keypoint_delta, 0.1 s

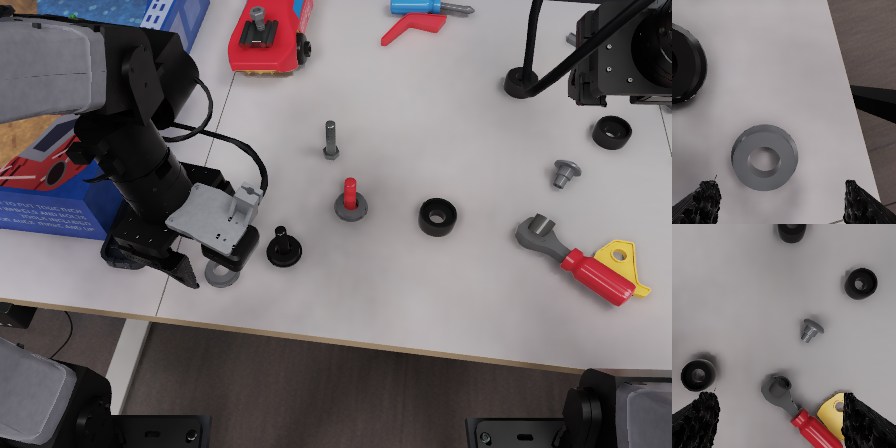R 235 334 350, 2 86 51, 100 -1 -4, 61. L -144 510 280, 22 96 -15, -44 -4 -90, 60. Camera 555, -1 85 53, 100 1 0

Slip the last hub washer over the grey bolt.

R500500500496500500505500500 L505514505499506509504497516
